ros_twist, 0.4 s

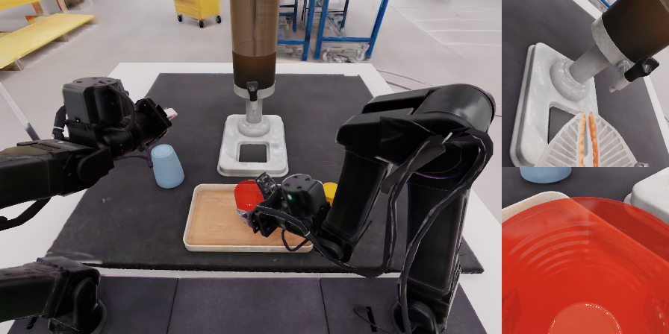R 254 -2 52, 62 67 -40, 74 -67 0, 68. L 342 169 244, 91 -34 -25, -9 -72 68, 3. Camera -138 -6 545, 72 0 -69, 0 -100 0

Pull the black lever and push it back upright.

right_twist: {linear: {x: 0.001, y: 0.000, z: 0.000}, angular: {x: 0.00, y: 0.01, z: 0.00}}
right_gripper: {position: 0.090}
left_twist: {linear: {x: 0.001, y: 0.002, z: 0.002}, angular: {x: 0.00, y: -0.01, z: 0.01}}
left_gripper: {position: 0.004}
